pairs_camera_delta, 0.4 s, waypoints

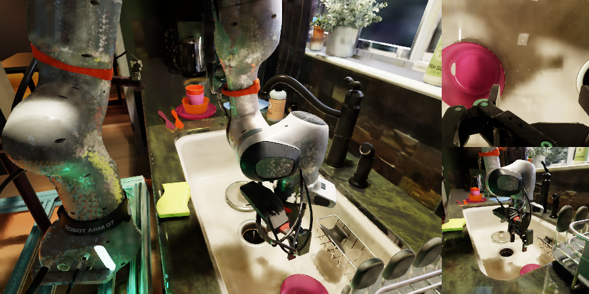R 150 247 630, -5 88 46, -41 -44 80, 88. Camera 454, 0 -85 -52

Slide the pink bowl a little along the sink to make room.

position x=+23 y=+40 z=+8 rotation rx=+2.5 ry=+4.8 rz=+0.2 grip=+1
